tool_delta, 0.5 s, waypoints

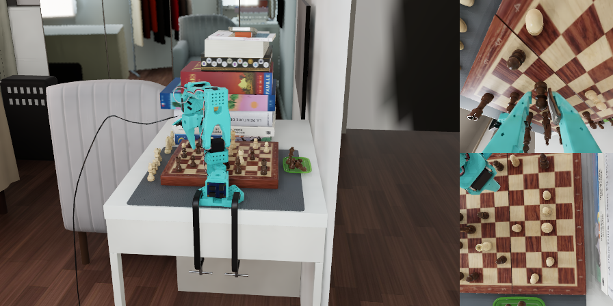R -81 427 1239, 0 100 3, 77 -2 64, 11. Camera 492, 0 34 94, 100 1 0

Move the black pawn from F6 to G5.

R509499505500500496489
